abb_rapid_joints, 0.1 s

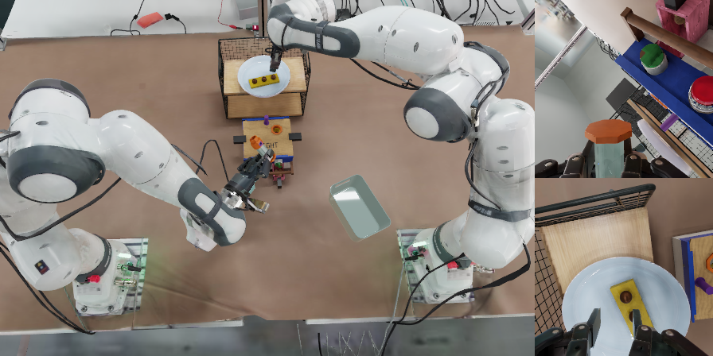R joints 42 37 -5 -72 7 118 135, 595 -26 233, 2 16 -99, -99 15 0, 36. L joints -51 23 -25 -147 141 94 -27, 291 10 174, 81 -59 -1, 43 60 -68, 27. Camera -185 17 1055, 40 -1 -91, -4 -100 -1
T_ROB_R: MoveAbsJ [41.7,37.4,-4.6,-72.4,7.1,118.5,135.0], vmax, fine, tool0;
T_ROB_R: g_MoveTo 35.7;
T_ROB_L: MoveAbsJ [-50.5,22.6,-25.2,-146.9,141.1,93.8,-27.5], vmax, fine, tool0;
T_ROB_L: g_MoveTo 27.3;

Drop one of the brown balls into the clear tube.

T_ROB_R: MoveAbsJ [41.9,37.3,-4.6,-73.6,7.5,120.1,135.9], vmax, fine, tool0;
T_ROB_R: g_MoveTo 35.3;
T_ROB_L: MoveAbsJ [-51.5,21.5,-24.1,-146.5,139.5,94.4,-15.6], vmax, fine, tool0;
T_ROB_L: g_MoveTo 0.1;
